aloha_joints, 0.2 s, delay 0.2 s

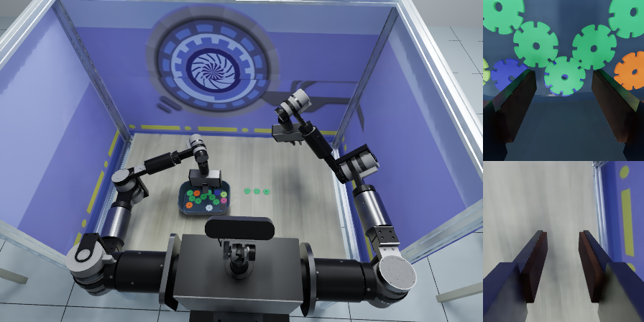R joints -9 94 48 -69 22 133 38, 593 -231 272, 27 -36 -89, -14 -93 33, 23. L joints 13 83 -12 -77 105 -97 -68, 467 177 25, 0 0 -100, -1 100 0, 42. Camera -195 -14 1281, 56 2 -83, 4 -100 0
[0.228, 1.457, -0.201, -1.337, 1.834, -1.685, -1.189, 0.57, -0.161, 1.634, 0.831, -1.204, 0.392, 2.324, 0.670, 0.32]

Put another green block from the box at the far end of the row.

[0.239, 1.454, -0.195, -1.336, 1.841, -1.677, -1.186, 0.56, -0.161, 1.634, 0.831, -1.204, 0.392, 2.324, 0.670, 0.33]
